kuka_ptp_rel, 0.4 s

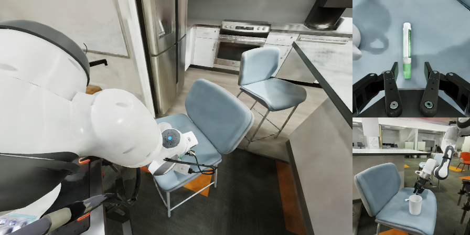R joints -32 60 19 -116 -41 189 -25, 588 4 60, 32 27 -91, 65 -76 0, 50. Camera 391 -325 726, 30 63 -71, 90 -44 -1

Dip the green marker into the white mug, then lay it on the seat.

PTP_REL {A1 1.43, A2 4.09, A3 -0.63, A4 3.62, A5 -0.03, A6 0.08, A7 0.13}
GRIP(48.3)
